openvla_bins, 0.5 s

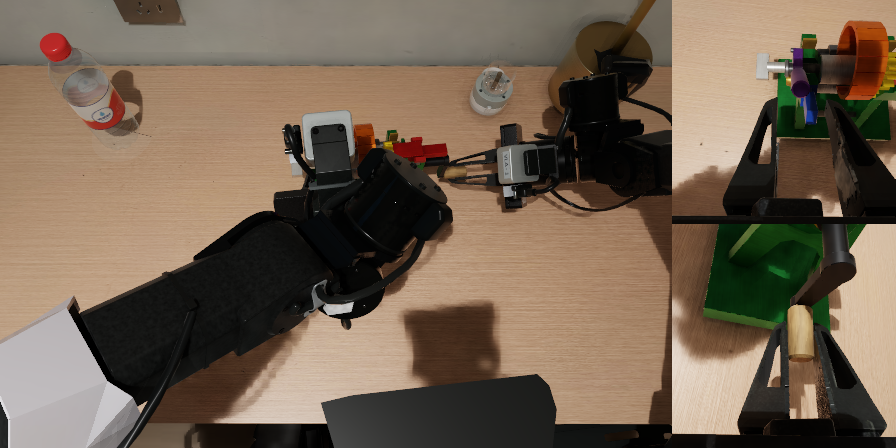R 165 -70 682, -88 5 47, -10 -99 -7, 15. L -8 -48 544, -8 -50 86, 99 -10 4, 29. Camera 683, 0 -37 -93

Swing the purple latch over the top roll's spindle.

130 140 116 128 128 128 28 127 120 139 128 128 128 67
